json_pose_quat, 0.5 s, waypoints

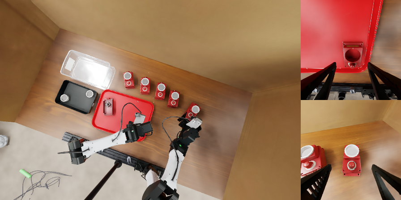R 428 -393 112, 78 -24 -57, -29 -96 0, 93. L 244 -80 84, 0 0 -100, 3 -100 0, 74. Camera 365 -132 944, 10 4 -99, 34 -94 0
{"right": {"position": [0.428, -0.393, 0.112], "rotation": [0.067, 0.877, -0.132, 0.456], "gripper": 0.093}, "left": {"position": [0.244, -0.080, 0.084], "rotation": [0.002, 1.000, 0.017, 0.000], "gripper": 0.074}}

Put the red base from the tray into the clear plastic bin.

{"right": {"rotation": [0.068, 0.877, -0.131, 0.456]}, "left": {"position": [0.294, 0.119, 0.118], "rotation": [-0.042, 0.967, 0.137, 0.210], "gripper": 0.093}}
